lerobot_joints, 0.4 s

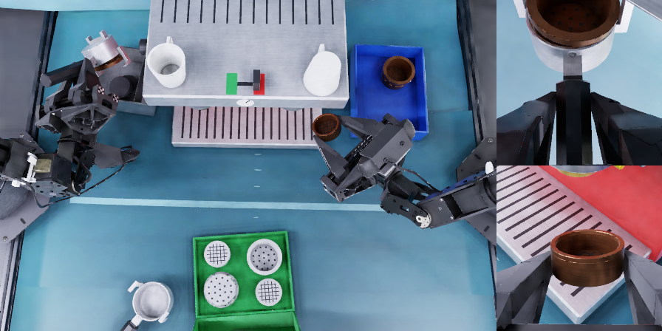R joints 16 6 58 -104 60 147, 85 -124 105, 70 64 -33, 70 -71 10, 43. L joints -7 12 68 82 88 -20, 185 293 122, 100 0 -6, -3 87 -50, 20. Camera -173 -2 801, 27 1 -96, 2 -100 -1
{"right_j1.pos": 16.1, "right_j2.pos": 5.7, "right_j3.pos": 58.2, "right_j4.pos": -104.4, "right_j5.pos": 60.1, "right_j6.pos": 146.9, "right_grip.pos": 63, "left_j1.pos": -7.3, "left_j2.pos": 12.0, "left_j3.pos": 67.9, "left_j4.pos": 81.9, "left_j5.pos": 88.4, "left_j6.pos": -20.1, "left_grip.pos": 30}

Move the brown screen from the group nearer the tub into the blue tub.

{"right_j1.pos": -14.8, "right_j2.pos": -18.4, "right_j3.pos": 64.9, "right_j4.pos": -113.8, "right_j5.pos": 15.5, "right_j6.pos": 117.0, "right_grip.pos": 0, "left_j1.pos": -7.3, "left_j2.pos": 12.0, "left_j3.pos": 67.9, "left_j4.pos": 81.9, "left_j5.pos": 88.4, "left_j6.pos": -20.1, "left_grip.pos": 0}
